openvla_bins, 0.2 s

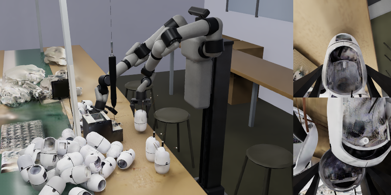R -286 146 1943, -28 95 11, 51 25 -82, 69. L -33 98 1927, -2 99 13, 100 3 -7, 67. Camera 857, 0 -94 -34

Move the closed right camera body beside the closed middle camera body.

129 119 126 127 129 128 168 128 124 124 128 131 129 161
